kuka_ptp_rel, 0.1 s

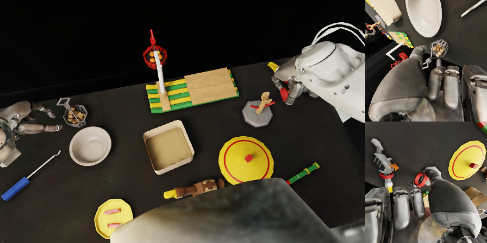R joints 93 -55 -10 75 -111 37 0, 515 -362 104, -20 -27 -94, -98 8 18, 40, tips -57 -66 201, -55 -117 202, -28 -75 100, -8 -78 94, 10 -86 82. L joints 87 -59 -9 68 -59 12 -8, 556 344 109, 3 -50 -86, 84 49 -26, 47, tips -51 68 197, -50 125 198, -26 77 97, -6 80 93, 13 86 84. Camera 180 34 788, 41 -8 -91, -20 -98 0

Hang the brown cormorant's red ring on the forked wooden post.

R: PTP_REL {A1 -0.20, A2 -0.03, A3 0.33, A4 -0.02, A5 -0.18, A6 0.09, A7 0.08}
R: GRIP(0.0)
L: GRIP(49.0)
